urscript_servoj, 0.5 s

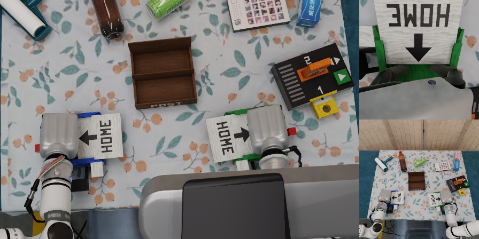R joints 49 -95 2 -111 -26 94 -60, 361 -206 56, 1 1 -100, 99 12 1, 35, tips -9 74 128, -8 132 135, -14 92 79, -32 91 75, -51 96 71. L joints -39 -88 -15 -111 23 79 72, 378 234 57, 0 -1 -100, 100 -1 0, 35, tips -3 68 135, -2 126 143, 8 87 85, 26 89 81, 44 95 78. Camera 203 -7 1102, 19 -1 -98, -8 -100 0
servoj([0.8535, -1.6665, 0.0356, -1.9316, -0.4602, 1.6362, -1.0472]) # right
rq_move(162) # right
set_thumb([-0.009, 0.074, 0.128]) # right
set_index([-0.008, 0.132, 0.135]) # right
set_middle([-0.014, 0.092, 0.079]) # right
set_ring([-0.032, 0.091, 0.075]) # right
set_little([-0.051, 0.096, 0.071]) # right
servoj([-0.6775, -1.5377, -0.2532, -1.9382, 0.4036, 1.3829, 1.2562]) # left
rq_move(162) # left
set_thumb([-0.003, 0.068, 0.135]) # left
set_index([-0.002, 0.126, 0.143]) # left
set_middle([0.008, 0.087, 0.085]) # left
set_ring([0.026, 0.089, 0.081]) # left
set_little([0.044, 0.095, 0.078]) # left

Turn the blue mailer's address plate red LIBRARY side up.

servoj([0.8990, -1.4847, 0.2463, -2.1740, -0.1720, 1.6110, -1.0867]) # right
rq_move(201) # right
set_thumb([-0.009, 0.079, 0.127]) # right
set_index([-0.007, 0.126, 0.133]) # right
servoj([-0.7286, -1.4156, -0.2337, -2.1070, 0.3841, 1.3880, 1.3569]) # left
rq_move(200) # left
set_thumb([-0.003, 0.073, 0.134]) # left
set_index([-0.002, 0.122, 0.141]) # left
